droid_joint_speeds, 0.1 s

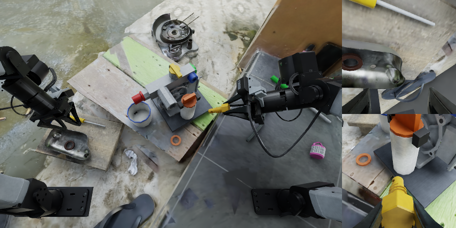R joints 9 83 47 -33 -52 -64, 259 -175 254, 9 81 -57, 99 -12 -1, 28. L joints 8 104 64 -71 15 2, 232 338 181, -30 -30 -91, 19 -95 25, 55. Camera 54 0 692, 39 0 -92, 0 -100 0

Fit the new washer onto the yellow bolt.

[0.00, 0.00, 0.00, 0.00, 0.00, 0.00, 1.00, -0.63, -0.45, -0.24, -0.01, -0.15, 0.69, 0.43]
